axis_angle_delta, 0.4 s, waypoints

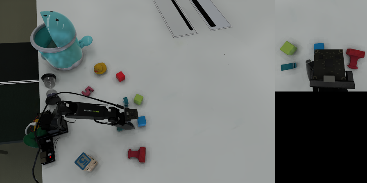R 207 -60 37, 49 -16 -85, -22 -97 6, 37. Camera 148 -200 523, 21 43 -88, 94 -34 6

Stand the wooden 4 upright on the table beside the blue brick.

position: -2.1 0.2 0.2; rotation: 0.32 0.95 -0.05 26.0; gripper: 3.8
